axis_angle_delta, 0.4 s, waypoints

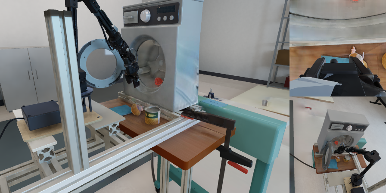R 292 95 132, 33 11 -94, -2 -99 -12, 41. Camera -194 -570 344, 61 73 -32, 77 -64 0

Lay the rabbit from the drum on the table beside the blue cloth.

position: -0.7 -4.7 -6.2; rotation: -0.08 0.23 0.97 21.6; gripper: 4.6
